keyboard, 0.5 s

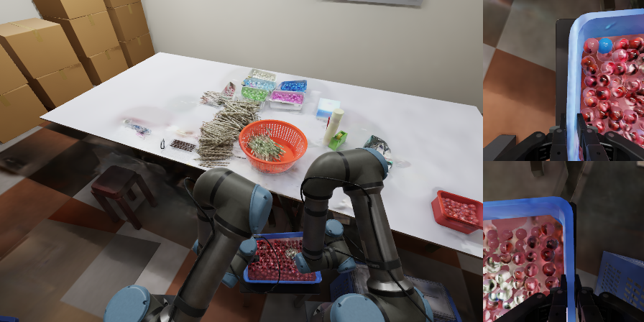R 382 1136 448, 0 100 9, 100 0 0, 11. L 24 1140 402, 0 99 17, 100 1 -1, 16. Camera 1603, 0 72 70, 100 0 0

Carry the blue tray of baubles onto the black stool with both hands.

R> a1 f6 x11 L> a1 f6 x16
